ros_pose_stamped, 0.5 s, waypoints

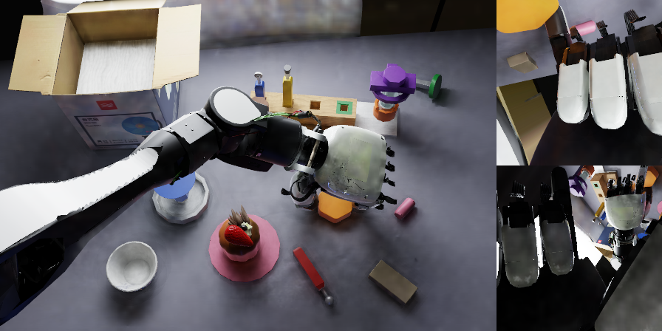R 354 -277 245, 1 0 -100, -99 -15 -1, 93, tips 34 133 69, 38 10 77, 22 73 5, 37 71 -9, 48 71 -25. L 447 -75 16, -50 3 -87, -3 -100 -2, 45, tips 44 -106 71, 43 -35 75, 22 -72 11, 34 -72 -3, 47 -70 -18. Camera 136 -7 712, 47 7 -88, 1 -100 -8
right_pose: {position: {x: 0.3537, y: -0.2772, z: 0.2450}, orientation: {x: -0.758, y: 0.653, z: -0.001, w: 0.003}}
right_gripper: {position: 0.0930}
right_thumb: {thumb_x: 0.0345, thumb_y: 0.1330, thumb_z: 0.0688}
right_index: {index_x: 0.0384, index_y: 0.0103, index_z: 0.0772}
right_middle: {middle_x: 0.0221, middle_y: 0.0735, middle_z: 0.0047}
right_ring: {ring_x: 0.0367, ring_y: 0.0714, ring_z: -0.0091}
right_little: {little_x: 0.0483, little_y: 0.0705, little_z: -0.0254}
left_pose: {position: {x: 0.4471, y: -0.0754, z: 0.0156}, orientation: {x: -0.966, y: 0.011, z: 0.259, w: 0.013}}
left_gripper: {position: 0.0453}
left_thumb: {thumb_x: 0.0441, thumb_y: -0.1062, thumb_z: 0.0715}
left_index: {index_x: 0.0435, index_y: -0.0347, index_z: 0.0752}
left_middle: {middle_x: 0.0219, middle_y: -0.0723, middle_z: 0.0109}
left_ring: {ring_x: 0.0344, ring_y: -0.0717, ring_z: -0.0033}
left_little: {little_x: 0.0470, little_y: -0.0701, little_z: -0.0182}

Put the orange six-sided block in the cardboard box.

right_pose: {position: {x: 0.3538, y: -0.2771, z: 0.2451}, orientation: {x: -0.758, y: 0.652, z: -0.001, w: 0.003}}
left_pose: {position: {x: 0.4495, y: -0.0771, z: 0.0376}, orientation: {x: -0.967, y: 0.010, z: 0.256, w: 0.001}}
left_gripper: {position: 0.0348}
left_index: {index_x: 0.0434, index_y: -0.0343, index_z: 0.0753}
